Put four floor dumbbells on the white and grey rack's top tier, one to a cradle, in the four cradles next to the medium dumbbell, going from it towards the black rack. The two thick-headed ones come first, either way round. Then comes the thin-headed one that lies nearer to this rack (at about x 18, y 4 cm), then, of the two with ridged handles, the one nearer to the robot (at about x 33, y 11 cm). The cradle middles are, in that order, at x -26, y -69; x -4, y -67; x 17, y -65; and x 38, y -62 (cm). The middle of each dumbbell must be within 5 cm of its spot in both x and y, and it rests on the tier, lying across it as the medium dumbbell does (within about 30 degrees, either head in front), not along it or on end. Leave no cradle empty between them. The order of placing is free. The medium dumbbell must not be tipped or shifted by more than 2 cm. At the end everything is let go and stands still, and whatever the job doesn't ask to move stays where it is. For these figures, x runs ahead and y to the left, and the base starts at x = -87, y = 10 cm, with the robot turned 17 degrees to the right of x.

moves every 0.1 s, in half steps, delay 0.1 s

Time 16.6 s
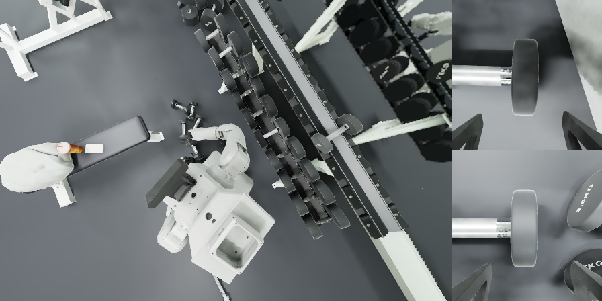C584 R421890311477597489453499588071e518771303 L436890266528595514548499412072e424781166 E500544

R495548488 L518548506500502500500
R491548489 L515548509
R487546490 L513546510
R485538491 L510540510
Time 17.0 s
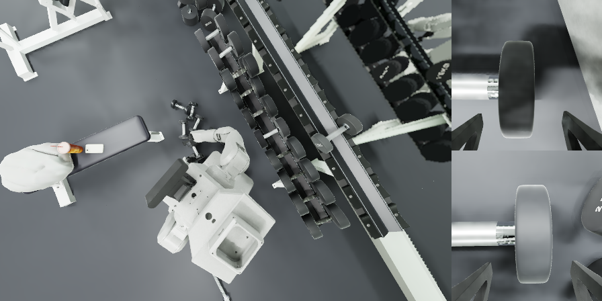C584 R422900310477597488454500589071e513774299 L438899266528595514547499412072e427782171 E500544

R479530494 L508534509
R483520496 L508522509
R486514496 L508514509
R492506496 L505506506
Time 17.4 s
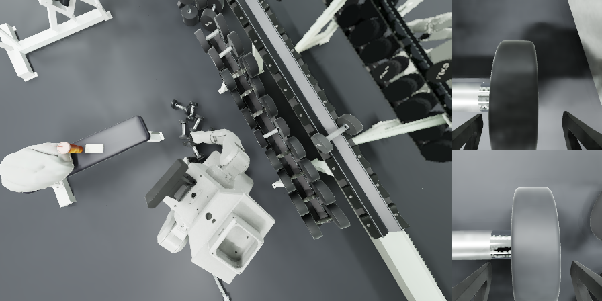C584 R420904309477596488455500589071e507775295 L439905267528595513547499412072e429782176 E500544

R494502499 L504502507
R494500499500500500460 L501500504502502499460
R494500499500500500460 L501500504502502499460
R493498498501500502460 L503500503500500500460
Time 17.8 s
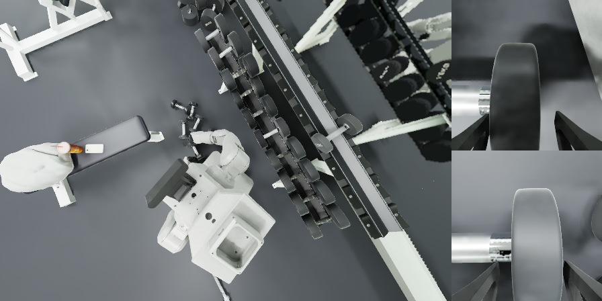C584 R420905310477597489455499589035e507775295 L438905268527595515547500412035e429782177 E500544

R493498495500500500463 L504500502500500500463
R498500494500500500467 L507500499499500498468
R496498495500500500467 L506500498499500498467
R497500497500500500467 L504500499499500498467
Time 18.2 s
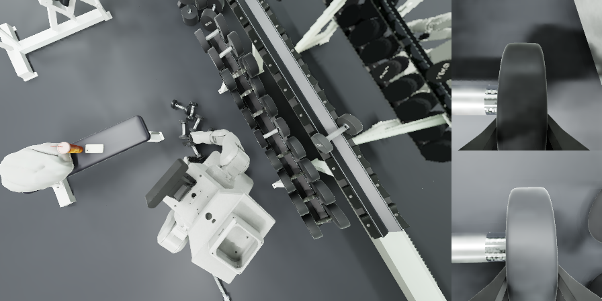C584 R420905310477597489455499589034e507775295 L438905268527595514547500412034e429782178 E500544

R488494492497500503490 L504492515503500497490
R479490487 L503482532506500498490
R475488482494498505490 L502476543510500500490
R468484477492498506490 L502472556512500498490
R460480473492498506490 L502464568516500497490
R455476470489498509490 L503456583519500498490
R448464465488498510490 L502442594522500498490
R440452461486496511490 L502426607525500495490
R441436463486496511490 L501410602523500497490
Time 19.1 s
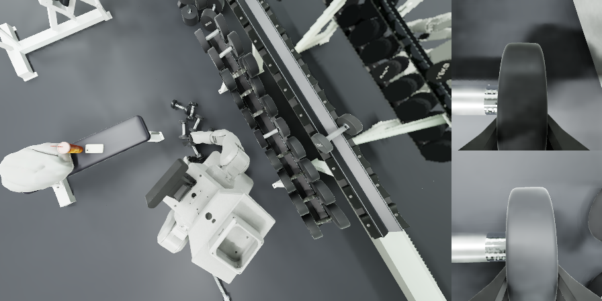C584 R421904310478597489455500589034e509775296 L439903267528595513546499411034e429782176 E500544

R438422463487496513490 L497398601524498498490
R437406464487496513490 L495384600526498497490
R438400463486498514490 L496378596526498497490
R440400461486496514490 L499378594524498498490
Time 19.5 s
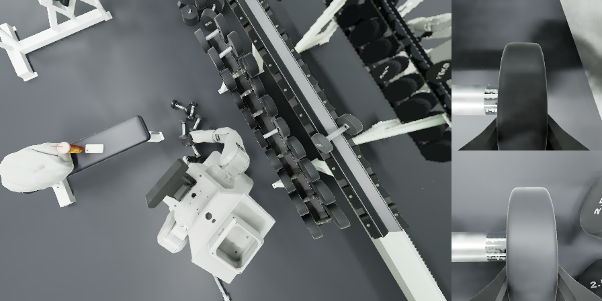C584 R420893310477597490455499589034e516773301 L438893268528595513546499411034e426782170 E500544

R443404459486496514490 L500382591524498498490
R446418459485496513490 L501394590526498497490
R446428459485498513490 L501406590523498497490
R444444460485498513490 L500422591524498498490
